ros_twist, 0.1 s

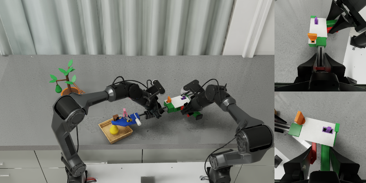R 229 -187 92, 39 30 -87, 57 -82 -3, 45. L 220 -54 104, 22 -59 -78, -93 -37 1, 20. Camera -653 64 1065, 71 -2 -70, -2 -100 0

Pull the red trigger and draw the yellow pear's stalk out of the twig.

right_twist: {linear: {x: 0.000, y: 0.000, z: 0.000}, angular: {x: 0.00, y: 0.00, z: 0.00}}
right_gripper: {position: 0.041}
left_twist: {linear: {x: 0.000, y: 0.000, z: 0.000}, angular: {x: 0.00, y: 0.00, z: 0.00}}
left_gripper: {position: 0.000}
